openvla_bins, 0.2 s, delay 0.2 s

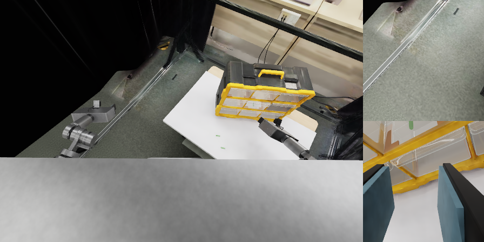R 417 4 797, -16 -48 86, 86 36 36, 27. L -395 -71 815, 0 -39 92, 100 -2 -1, 82. Base. Camera 890, 0 -42 -91

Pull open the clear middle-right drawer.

140 128 124 146 96 167 87 128 128 128 128 128 128 255 128 128 128
